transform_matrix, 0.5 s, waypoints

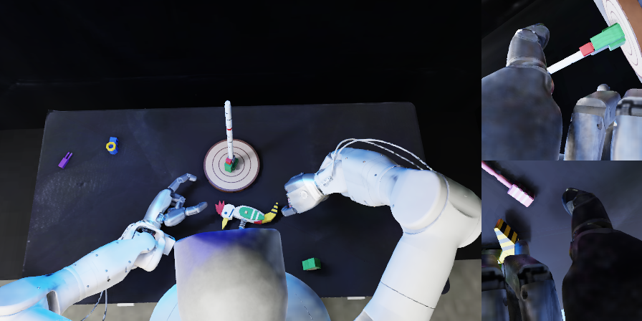R 392 -166 60, 21 3 -98, 18 -98 1, 58, tips -54 -61 203, -52 -131 203, -26 -75 100, -5 -78 94, 13 -85 83. L 412 117 76, 30 -92 -26, 89 37 -26, 78, tips -54 54 199, -55 144 199, -25 76 99, -4 79 94, 15 84 84. Camera 67 -8 1231, 36 0 -93, -1 -100 -1
right matrix: 0.960 0.184 0.211 0.392 0.182 -0.983 0.029 -0.166 0.213 0.011 -0.977 0.060; gripper: 0.058; thumb: -0.054 -0.061 0.203; index: -0.052 -0.131 0.203; middle: -0.026 -0.075 0.100; ring: -0.005 -0.078 0.094; little: 0.013 -0.085 0.083
left matrix: -0.332 0.895 0.299 0.412 0.158 0.365 -0.917 0.117 -0.930 -0.258 -0.262 0.076; gripper: 0.078; thumb: -0.054 0.054 0.199; index: -0.055 0.144 0.199; middle: -0.025 0.076 0.099; ring: -0.004 0.079 0.094; little: 0.015 0.084 0.084

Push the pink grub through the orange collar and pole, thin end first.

right matrix: 0.959 0.191 0.208 0.391 0.188 -0.982 0.038 -0.166 0.212 0.003 -0.977 0.055; gripper: 0.060; index: -0.052 -0.130 0.203
left matrix: -0.332 0.895 0.299 0.412 0.158 0.365 -0.918 0.117 -0.930 -0.257 -0.262 0.076; gripper: 0.080
